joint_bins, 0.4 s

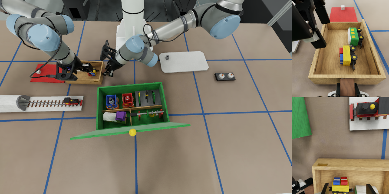R joints 38 -74 110 -95 126 61, 362 -289 92, -23 2 -97, -6 -100 0, 75. L joints -18 -144 -62 -149 -110 5, 321 -185 37, -5 -64 -76, -100 7 0, 27. Camera 804 7 707, -41 7 -91, 6 100 5

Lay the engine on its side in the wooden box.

118 113 141 152 87 145 218 128 128 128 128 128 128 0
